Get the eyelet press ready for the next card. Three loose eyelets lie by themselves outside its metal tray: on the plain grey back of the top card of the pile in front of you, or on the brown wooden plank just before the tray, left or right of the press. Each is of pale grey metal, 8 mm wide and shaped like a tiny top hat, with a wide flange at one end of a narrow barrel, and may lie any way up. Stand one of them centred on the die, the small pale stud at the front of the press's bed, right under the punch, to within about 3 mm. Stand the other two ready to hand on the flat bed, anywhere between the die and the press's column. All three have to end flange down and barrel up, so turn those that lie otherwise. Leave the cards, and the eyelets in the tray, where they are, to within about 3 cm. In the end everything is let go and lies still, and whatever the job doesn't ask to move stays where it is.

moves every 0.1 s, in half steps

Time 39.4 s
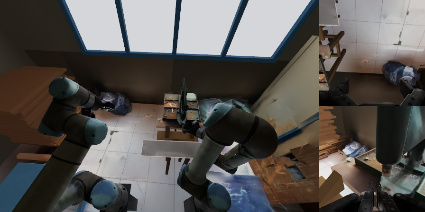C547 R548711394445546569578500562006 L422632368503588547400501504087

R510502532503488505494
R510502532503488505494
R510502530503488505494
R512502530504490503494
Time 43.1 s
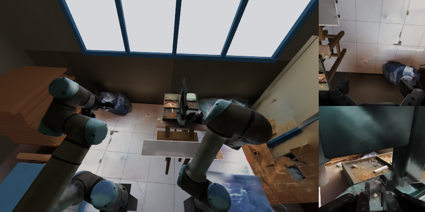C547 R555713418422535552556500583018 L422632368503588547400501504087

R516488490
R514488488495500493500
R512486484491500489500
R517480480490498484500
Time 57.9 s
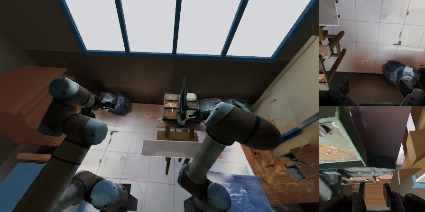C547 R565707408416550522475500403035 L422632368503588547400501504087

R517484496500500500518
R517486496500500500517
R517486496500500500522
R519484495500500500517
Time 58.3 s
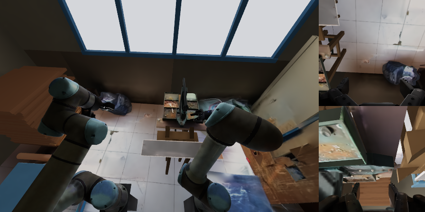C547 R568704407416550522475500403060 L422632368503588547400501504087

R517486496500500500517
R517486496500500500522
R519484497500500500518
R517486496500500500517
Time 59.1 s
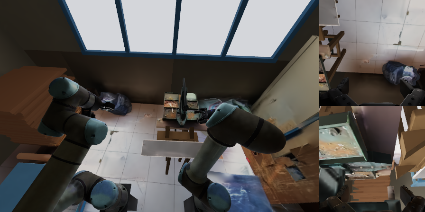C547 R572701406416550522475500403088 L422632368503588547400501504087

hold
hold
hold
hold
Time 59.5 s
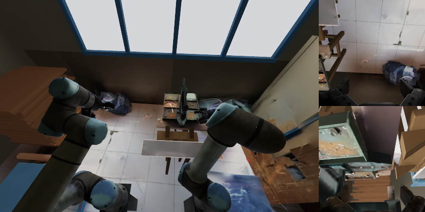C547 R572701406416550522475500403088 L422632368503588547400501504087

hold
hold
hold
hold
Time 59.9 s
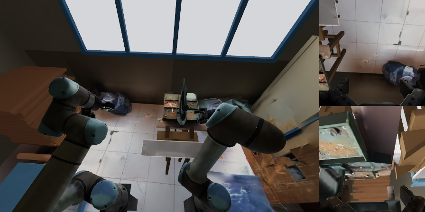C547 R572701406416550522475500403088 L422632368503588547400501504087

done
